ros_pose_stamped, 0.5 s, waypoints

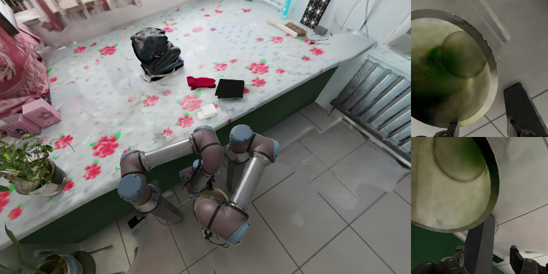R -216 83 -386, 47 43 -77, -79 60 -15, 63. L -2 -106 -378, -31 -17 -93, 79 -59 -15, 64. Camera -400 35 1016, 51 -18 -84, -45 -89 -8
right_pose: {position: {x: -0.2157, y: 0.0828, z: -0.3862}, orientation: {x: -0.441, y: 0.830, z: 0.084, w: 0.330}}
right_gripper: {position: 0.0627}
left_pose: {position: {x: -0.0015, y: -0.1058, z: -0.3781}, orientation: {x: 0.874, y: 0.451, z: -0.181, w: 0.006}}
left_gripper: {position: 0.0637}

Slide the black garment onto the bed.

right_pose: {position: {x: -0.2175, y: 0.0834, z: -0.3854}, orientation: {x: -0.441, y: 0.830, z: 0.086, w: 0.329}}
right_gripper: {position: 0.0628}
left_pose: {position: {x: -0.0017, y: -0.1074, z: -0.3773}, orientation: {x: 0.874, y: 0.451, z: -0.182, w: 0.007}}
left_gripper: {position: 0.0627}
